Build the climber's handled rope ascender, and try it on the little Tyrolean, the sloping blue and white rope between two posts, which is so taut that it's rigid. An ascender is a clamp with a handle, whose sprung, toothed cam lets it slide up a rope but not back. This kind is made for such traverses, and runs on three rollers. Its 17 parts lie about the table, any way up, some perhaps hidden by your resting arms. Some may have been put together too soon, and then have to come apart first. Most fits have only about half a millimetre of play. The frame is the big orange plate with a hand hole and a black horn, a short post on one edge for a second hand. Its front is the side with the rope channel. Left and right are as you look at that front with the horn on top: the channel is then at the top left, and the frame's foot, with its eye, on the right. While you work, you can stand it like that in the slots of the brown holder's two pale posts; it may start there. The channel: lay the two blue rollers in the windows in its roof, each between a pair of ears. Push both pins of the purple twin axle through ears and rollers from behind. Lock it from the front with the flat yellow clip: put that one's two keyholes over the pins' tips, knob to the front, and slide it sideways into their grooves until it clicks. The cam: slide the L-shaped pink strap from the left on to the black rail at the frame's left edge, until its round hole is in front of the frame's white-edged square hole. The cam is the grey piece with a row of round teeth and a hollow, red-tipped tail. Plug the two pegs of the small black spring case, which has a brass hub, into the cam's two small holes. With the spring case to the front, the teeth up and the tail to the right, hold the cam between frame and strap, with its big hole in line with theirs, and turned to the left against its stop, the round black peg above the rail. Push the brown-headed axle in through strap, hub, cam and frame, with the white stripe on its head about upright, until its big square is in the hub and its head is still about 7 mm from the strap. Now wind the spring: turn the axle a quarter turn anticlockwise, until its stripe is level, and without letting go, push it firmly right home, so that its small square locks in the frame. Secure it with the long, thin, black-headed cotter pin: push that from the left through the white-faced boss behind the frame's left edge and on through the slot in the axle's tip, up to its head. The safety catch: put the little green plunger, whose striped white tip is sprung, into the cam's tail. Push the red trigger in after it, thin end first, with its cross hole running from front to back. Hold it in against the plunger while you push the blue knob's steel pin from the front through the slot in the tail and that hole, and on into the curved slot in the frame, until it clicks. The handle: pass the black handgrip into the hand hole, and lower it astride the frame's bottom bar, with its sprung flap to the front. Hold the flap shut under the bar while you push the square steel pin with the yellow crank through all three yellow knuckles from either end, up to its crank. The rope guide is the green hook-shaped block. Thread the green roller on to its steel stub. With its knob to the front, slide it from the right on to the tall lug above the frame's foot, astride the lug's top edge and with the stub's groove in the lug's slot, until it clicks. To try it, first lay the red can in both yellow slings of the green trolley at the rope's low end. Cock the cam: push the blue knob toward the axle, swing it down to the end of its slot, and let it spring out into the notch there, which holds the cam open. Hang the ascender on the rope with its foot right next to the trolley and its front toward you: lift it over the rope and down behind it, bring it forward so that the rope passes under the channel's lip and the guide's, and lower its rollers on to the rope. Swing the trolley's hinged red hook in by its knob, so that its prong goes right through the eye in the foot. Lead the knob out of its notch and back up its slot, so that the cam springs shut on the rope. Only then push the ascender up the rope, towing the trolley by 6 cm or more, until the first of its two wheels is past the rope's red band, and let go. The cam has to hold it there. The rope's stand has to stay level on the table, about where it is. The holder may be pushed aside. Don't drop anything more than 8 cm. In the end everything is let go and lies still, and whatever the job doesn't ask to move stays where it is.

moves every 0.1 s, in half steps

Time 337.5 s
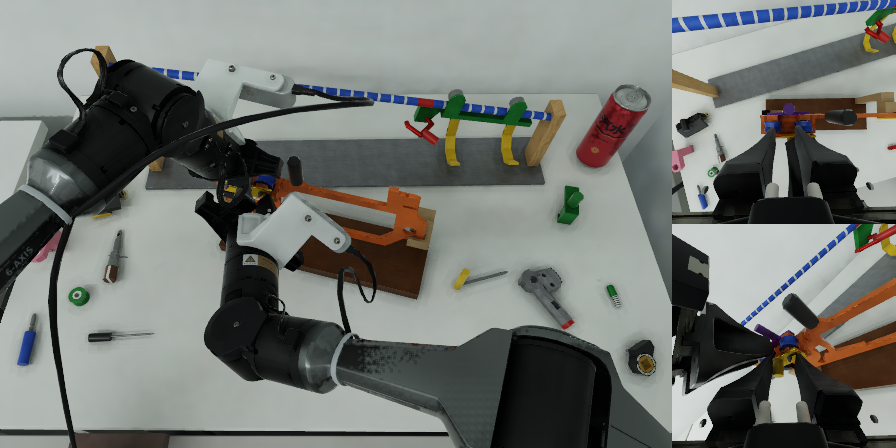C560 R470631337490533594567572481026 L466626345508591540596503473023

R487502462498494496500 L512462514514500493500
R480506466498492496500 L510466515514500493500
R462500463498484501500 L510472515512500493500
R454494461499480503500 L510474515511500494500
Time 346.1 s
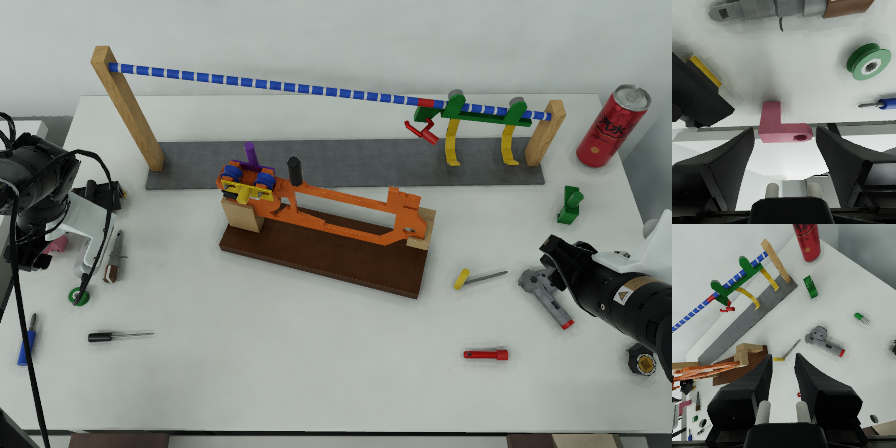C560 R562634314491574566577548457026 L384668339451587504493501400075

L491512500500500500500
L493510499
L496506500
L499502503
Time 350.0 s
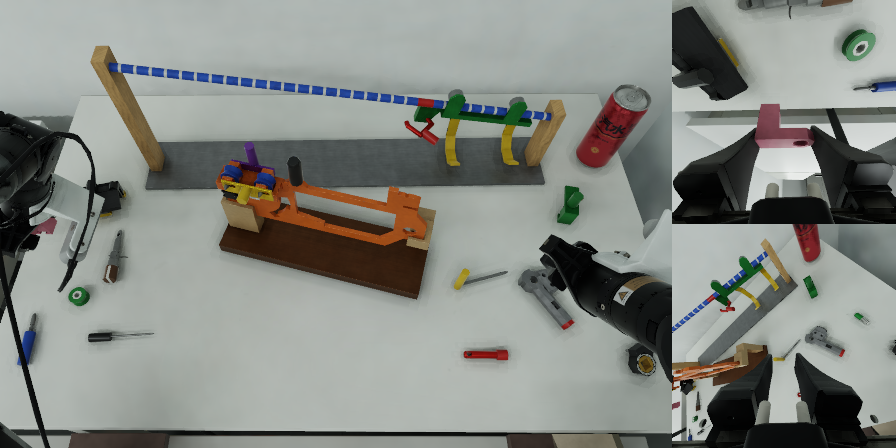C560 R562634314491574566577548457026 L384659341452587507493504400060

L585462550559494471490
L598470543570484461490
L600476540573476454490
L596474535573472450490
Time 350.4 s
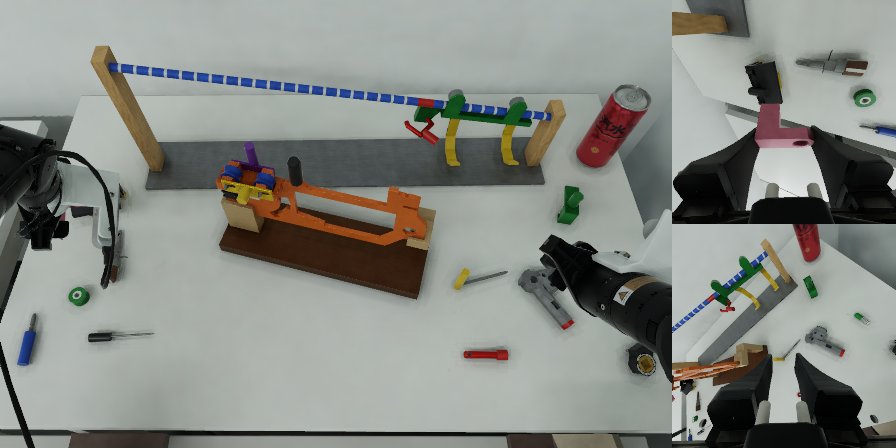C560 R562634314491574566577548457026 L398651346466587534507539408060

L592472533571470446490
L592468533569470443490
L592466533567472439490
L596464531565472434490
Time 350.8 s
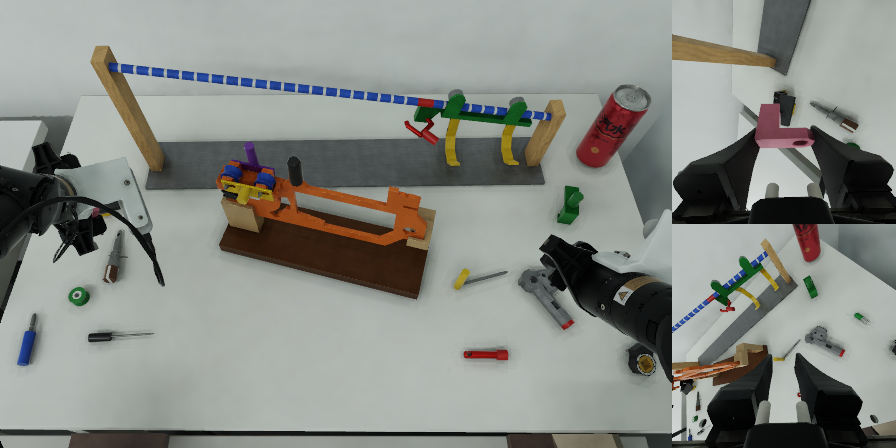C560 R562634314491574566577548457026 L410647347480580557535560428060

L596462528563474431490
L597462525559476428490
L596462524556476427490
L599464520550478424490
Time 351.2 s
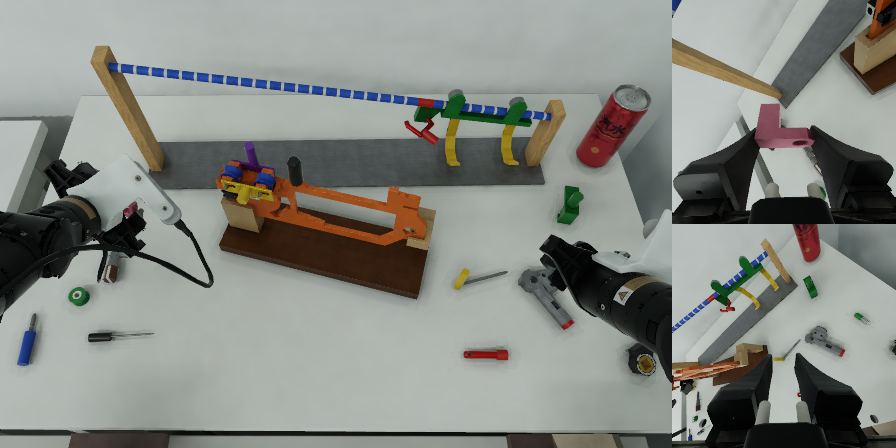C560 R562634314491574566577548457026 L423644347495568573565558450060

L599466516546480421490
L599472511541482419490
L600478506536484418490
L598482500529488422490
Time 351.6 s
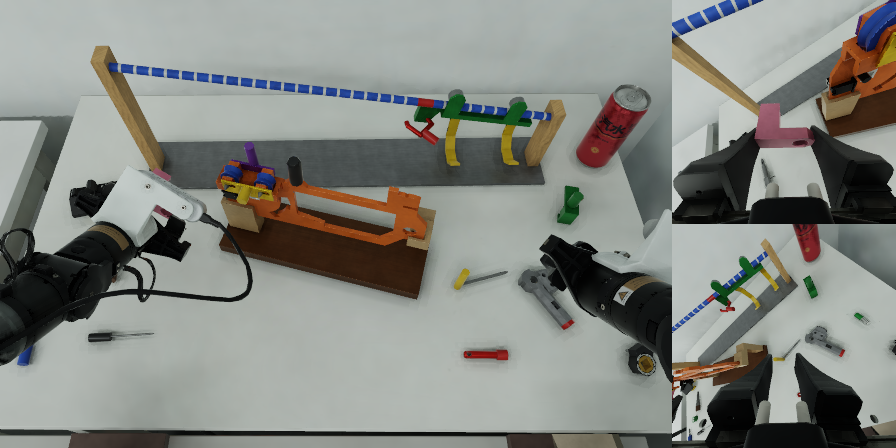C560 R562634314491574566577548457026 L437644344511557581587534465060

L589482498525486423490
L578488502517486434490
L568496509509486445490
L550508517505490466490
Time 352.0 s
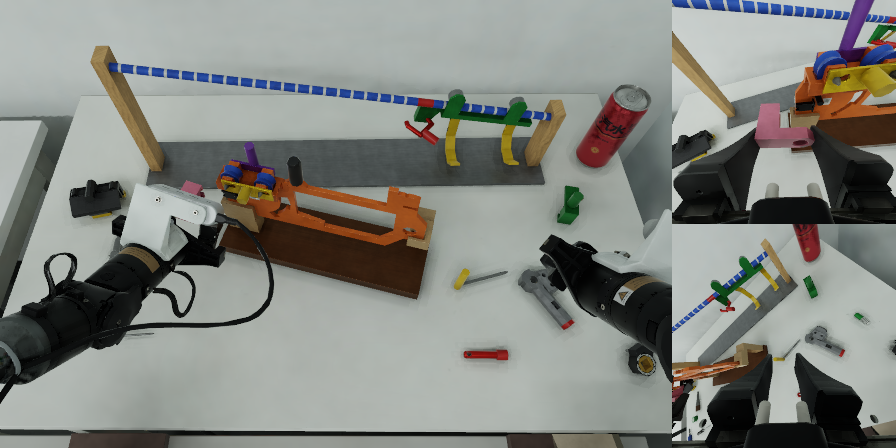C560 R562634314491574566577548457026 L449647341521552583595507471060

L534518521504494482490
L519508524509496491490
L511490526511496492490
L507478526516496492490
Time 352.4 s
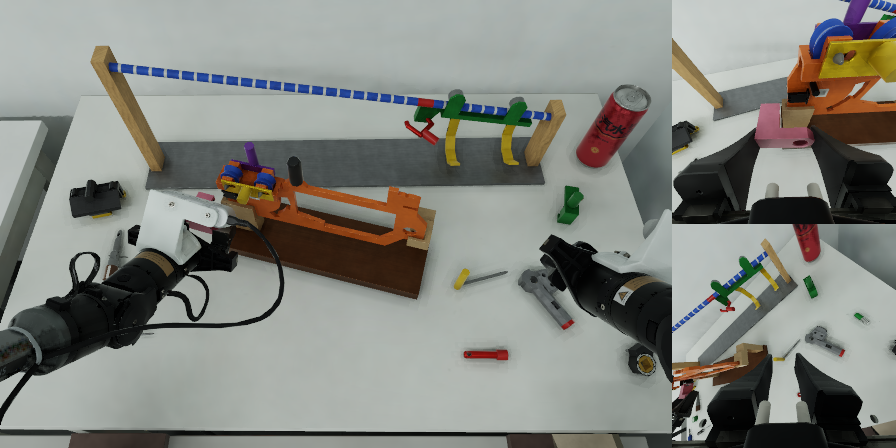C560 R562634314491574566577548457026 L451651341522556580596504472060

L507474526516496492490
L507474526516496492490
L507474526517496493490
L506474524517496493490
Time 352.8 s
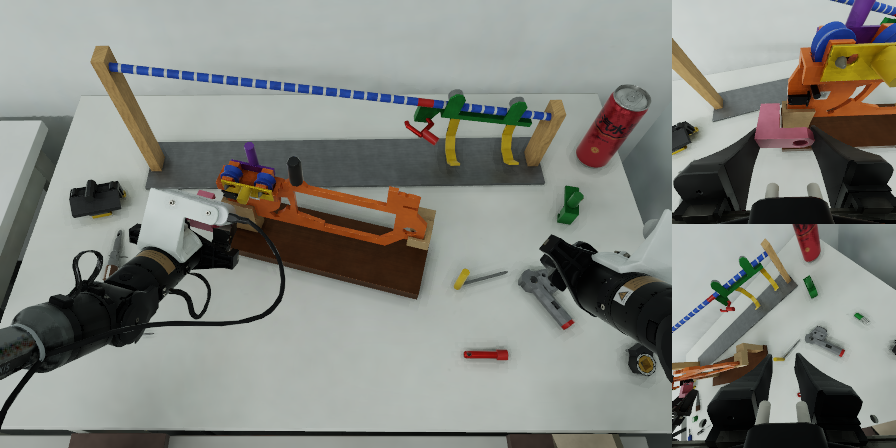C560 R562634314491574566577548457026 L452651342521554581596503473060

L506476520515498494490
L503478514512498496490
L502484508508500498490
L502492504
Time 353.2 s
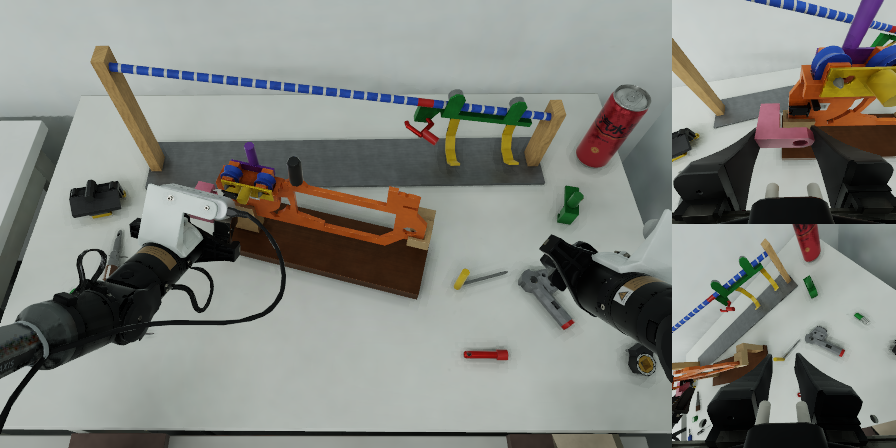C560 R562634314491574566577548457026 L452649344522550584597502474060

L501496502
hold
hold
hold
L505500497
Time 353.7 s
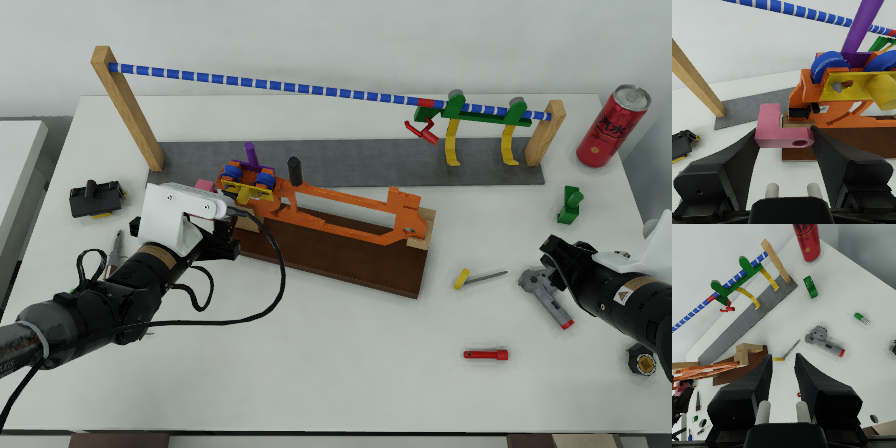C560 R562634314491574566577548457026 L452648344522549584597502474060

L510498497502500499490
L510498497
L508498498
L505502497
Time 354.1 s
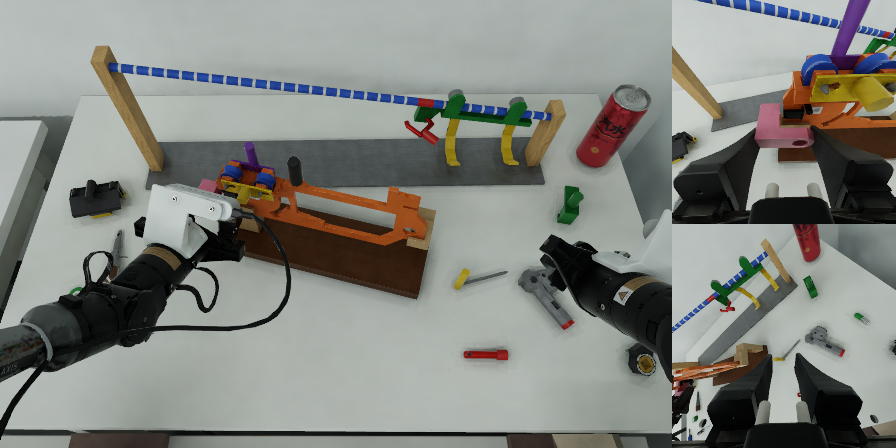C560 R562634314491574566577548457026 L454648344522548585596502474060

L504504498
hold
hold
hold
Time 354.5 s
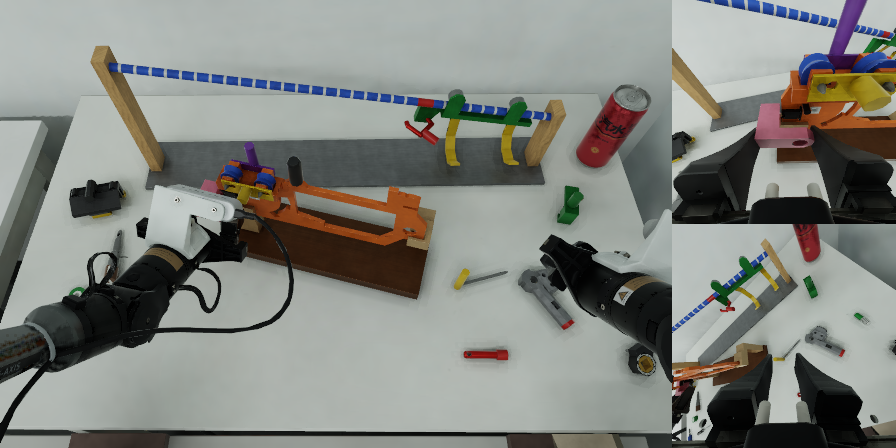C560 R562634314491574566577548457026 L454648344522548585596502474060

hold
hold
hold
hold
hold
hold
hold
L499502498
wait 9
L502500499
L504498498
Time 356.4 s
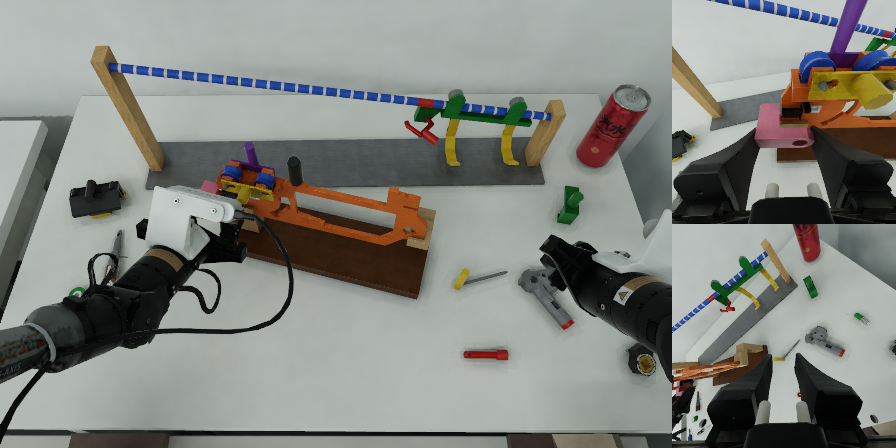C560 R562634314491574566577548457026 L454648343522548585597502474060

L504498498
L504500498
L504498498
L504498500
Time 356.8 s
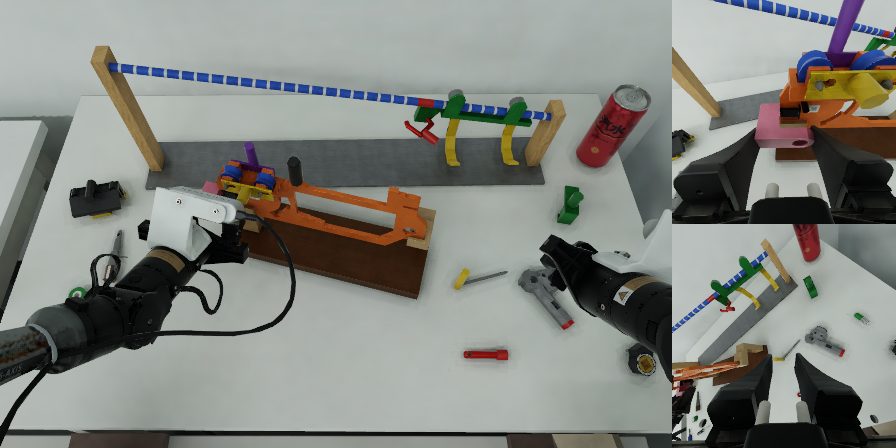C560 R562634314491574566577548457026 L455648343522548585597502474060

L504498500
L506498499
L508498498
L511498499
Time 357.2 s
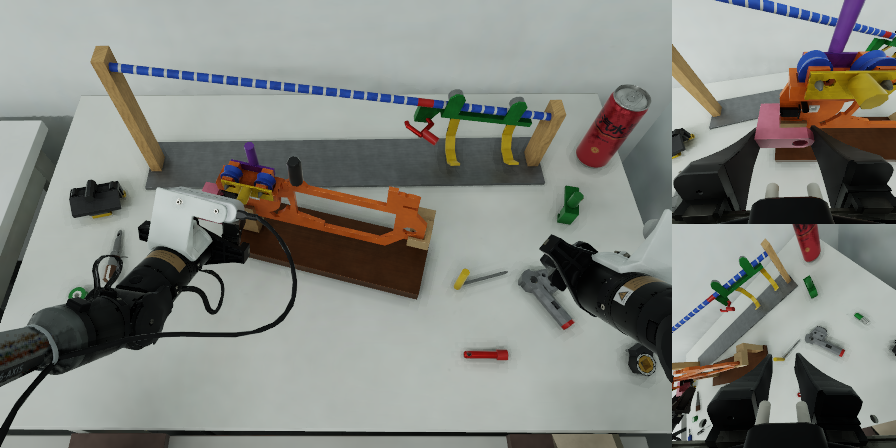C560 R562634314491574566577548457026 L455648343521548585597501475060

L511498499
L512498498
L512498498
L512498498
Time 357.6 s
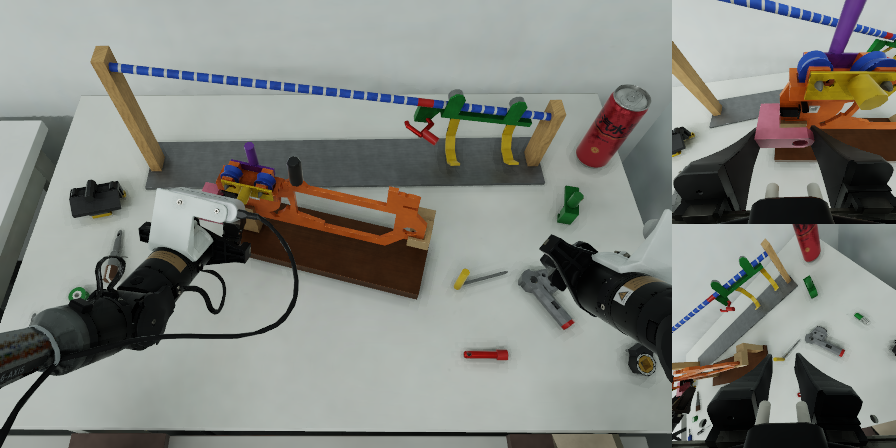C560 R562634314491574566577548457026 L455648343520548585597501477060

L511498499
L511498499
L511498499
L511498499
L511498499
L511500499
L509498500
L508498498
L508500498
L508500498
L508500498
L506500499
L506500499
L506500499
L506500499
L506500499
L506500499
L505500497
L502500499
L498500501
L497502499
